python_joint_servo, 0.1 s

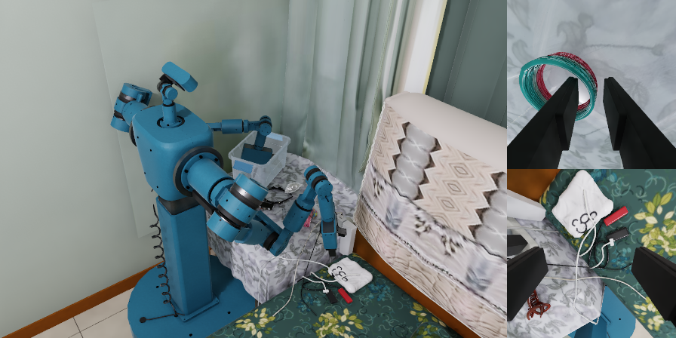R joints 134 -108 92 115 -29 -142 -153, 385 -418 169, 25 -1 -97, -66 -73 -16, 72. L joints 29 95 -38 -44 -46 106 -93, 520 274 33, -21 9 -97, 80 -56 -22, 21. Camera -543 -1209 1314, 48 67 -56, 81 -59 0
right.servo_j([2.335, -1.890, 1.606, 2.009, -0.500, -2.474, -2.673])
right.gripper.move(0.072)
left.servo_j([0.502, 1.652, -0.662, -0.762, -0.797, 1.841, -1.622])
left.gripper.move(0.021)

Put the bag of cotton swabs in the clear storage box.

left.servo_j([0.502, 1.652, -0.662, -0.763, -0.797, 1.841, -1.622])
